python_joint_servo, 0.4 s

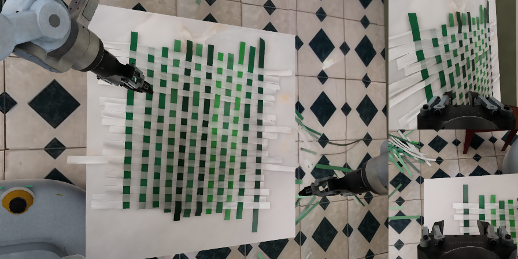R joints -97 -56 -23 88 -70 28 50, 162 -642 184, -31 2 -95, 7 100 0, 60. L joints -16 -84 78 -65 -151 41 -3, 406 -267 72, -27 -77 -57, -18 -54 82, 29. Camera 306 -20 849, 1 -43 -90, -1 -90 43
right.servo_j([-1.685, -0.979, -0.402, 1.543, -1.215, 0.487, 0.864])
right.gripper.move(0.060)
left.servo_j([-0.285, -1.458, 1.363, -1.141, -2.633, 0.724, -0.046])
left.gripper.move(0.029)

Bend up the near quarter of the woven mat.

finish()
